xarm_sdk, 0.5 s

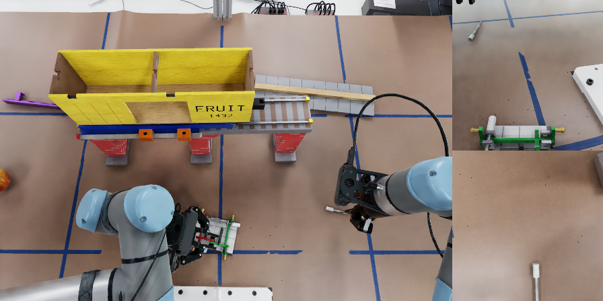R 304 -328 90, 4 4 -100, 96 -28 3, 25. L 228 13 43, -16 -69 -71, -97 22 0, 26. Camera 188 -17 806, 35 -1 -94, -1 -100 1
right.set_servo_cartesian([303.8, -327.8, 90.3, 178.5, -2.8, 73.8])
right.set_gripper_position(247)
left.set_servo_cartesian([227.6, 13.3, 42.7, -179.9, -45.0, -103.0])
left.set_gripper_position(249)

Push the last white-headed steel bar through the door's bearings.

right.set_servo_cartesian([311.1, -301.9, 54.1, 178.2, -2.0, 73.9])
right.set_gripper_position(248)
left.set_servo_cartesian([227.6, 13.4, 42.7, -179.9, -45.0, -103.0])
left.set_gripper_position(5)
